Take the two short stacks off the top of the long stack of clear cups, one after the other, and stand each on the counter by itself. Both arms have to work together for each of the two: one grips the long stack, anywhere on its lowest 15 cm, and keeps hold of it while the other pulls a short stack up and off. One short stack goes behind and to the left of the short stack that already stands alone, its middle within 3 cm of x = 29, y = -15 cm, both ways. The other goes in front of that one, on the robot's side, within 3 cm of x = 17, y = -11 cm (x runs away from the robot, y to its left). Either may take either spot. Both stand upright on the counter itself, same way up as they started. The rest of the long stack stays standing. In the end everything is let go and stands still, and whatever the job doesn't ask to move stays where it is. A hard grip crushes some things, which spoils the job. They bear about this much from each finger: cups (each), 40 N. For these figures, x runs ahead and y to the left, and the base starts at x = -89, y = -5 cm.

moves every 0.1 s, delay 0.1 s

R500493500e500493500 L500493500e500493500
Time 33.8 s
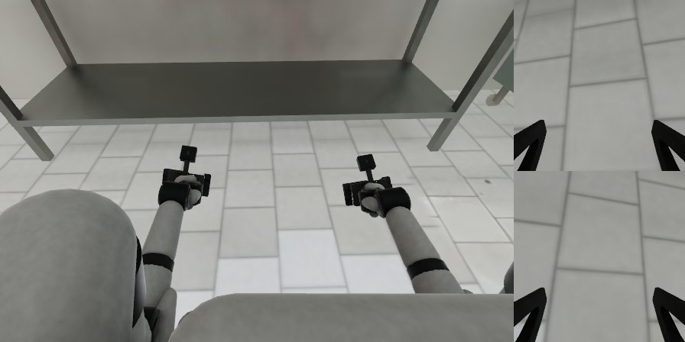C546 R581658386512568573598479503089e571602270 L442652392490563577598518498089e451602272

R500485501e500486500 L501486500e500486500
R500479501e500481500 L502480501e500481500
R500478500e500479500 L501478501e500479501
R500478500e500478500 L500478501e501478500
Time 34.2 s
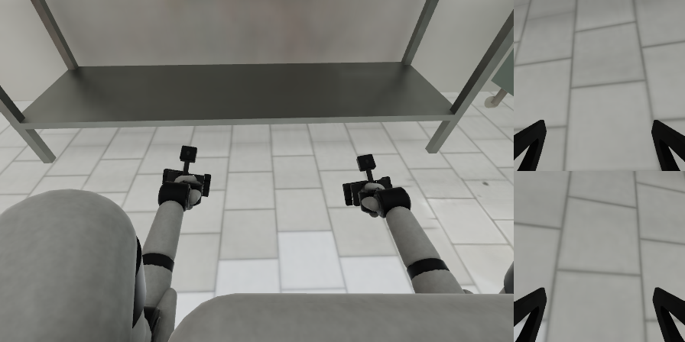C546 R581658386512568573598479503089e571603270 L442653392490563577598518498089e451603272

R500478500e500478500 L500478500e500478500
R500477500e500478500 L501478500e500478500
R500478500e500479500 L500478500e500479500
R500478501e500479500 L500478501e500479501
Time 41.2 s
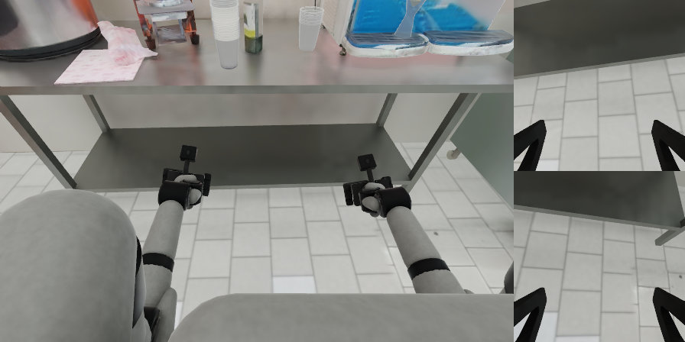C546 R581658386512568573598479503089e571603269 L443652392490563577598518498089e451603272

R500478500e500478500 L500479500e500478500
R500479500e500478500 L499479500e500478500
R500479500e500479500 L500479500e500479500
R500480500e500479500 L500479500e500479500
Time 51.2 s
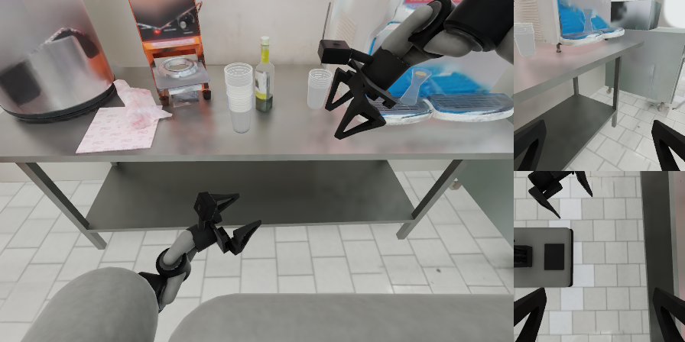C546 R531571354450587500502501600089e607539284 L492622341582500557557499418089e437601227

B518506500
B518506500
B518506500
B518507500
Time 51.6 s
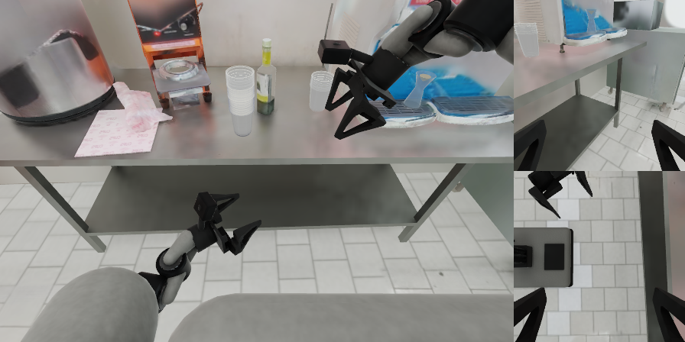C546 R531571354450587500502501600089e607539284 L492622341582500557557499418089e437601227

B518507500
B518507500
B518506500
B518506500
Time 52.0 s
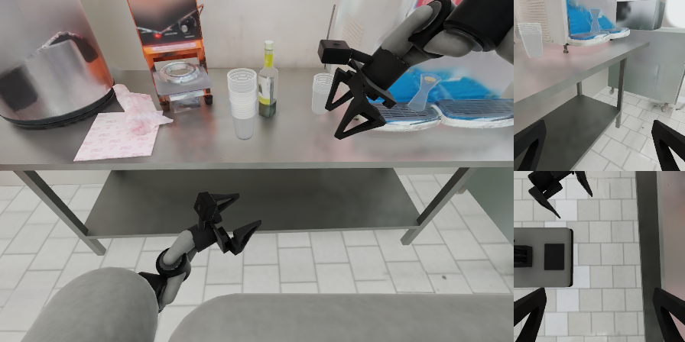C546 R531571354450587500502501600089e607539284 L492622341582500557557499418089e437601227

B518506500
B518506500
B518506500
B518507500
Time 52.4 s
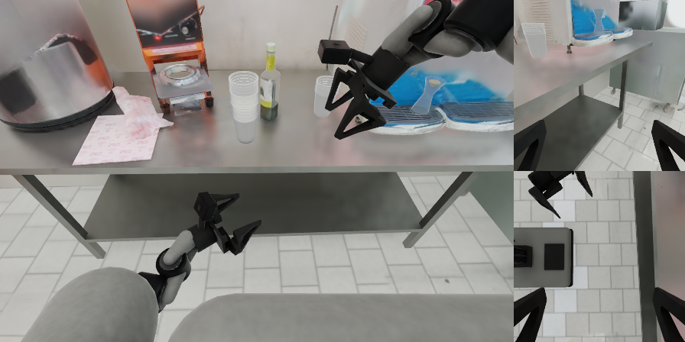C546 R531571354450587500502501600089e607539284 L492622341582500557557499418089e437601227

B518507500
B518507500
B519506500
B519506500
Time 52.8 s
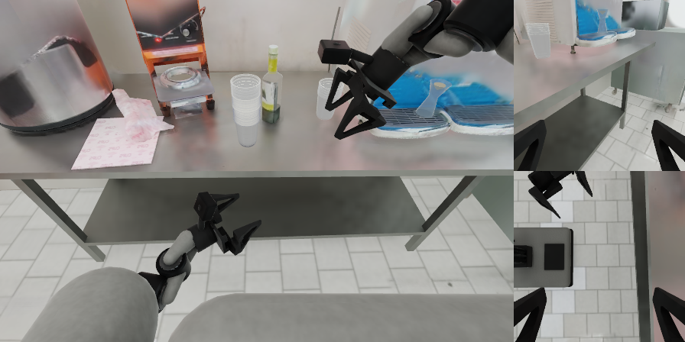C546 R531571354450587500502501600089e607539284 L492622341582500557557499418089e437601227

B519506500
B518506500
B518506500
B518507500
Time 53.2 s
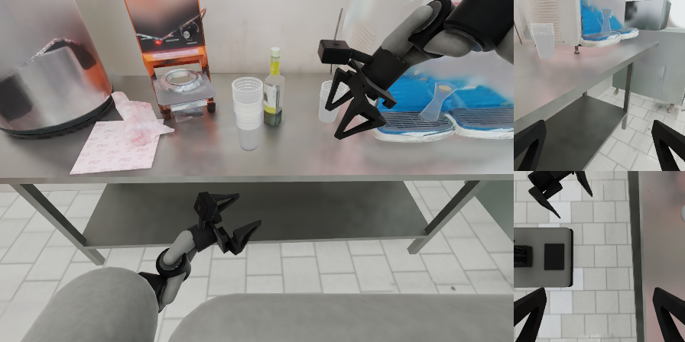C546 R531571354450587500502501600089e607539284 L492622341582500557557499418089e437601227

B518507500
B518507500
B518506500
B518506500
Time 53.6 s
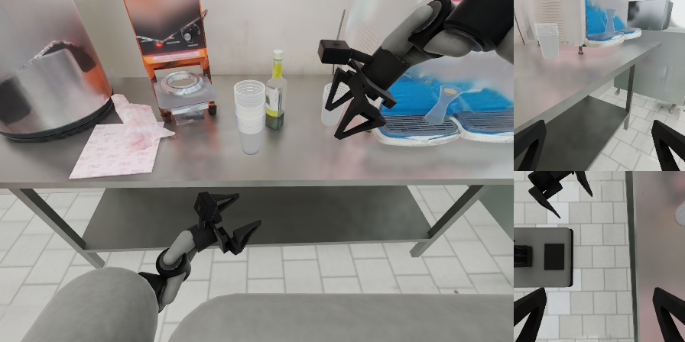C546 R531571354450587500502501600089e607539284 L492622341582500557557499418089e437601227

B518506500
B518506500
B518506500
B518507500
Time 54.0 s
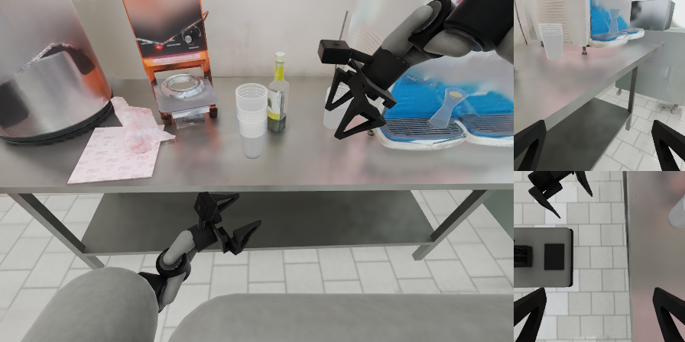C546 R531571354450587500502501600089e607539284 L492622341582500557557499418089e437601227

B518507500
B518507500
B518506500
B518506500
